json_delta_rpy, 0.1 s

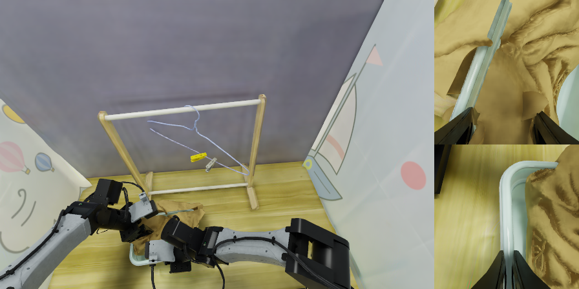R 140 123 87, 4 67 -74, 99 6 11, 9. L 245 187 100, 16 -47 -87, -92 -39 4, 52. Camera -46 -44 839, 64 -3 -77, -8 -100 -3

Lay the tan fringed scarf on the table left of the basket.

{"right": {"grip": 0.05}, "left": {"position": {"x": -2.3, "y": -2.2, "z": 1.2}, "rotation": {"roll": -0.1, "pitch": 0.1, "yaw": 0.0}, "grip": 0.34}}
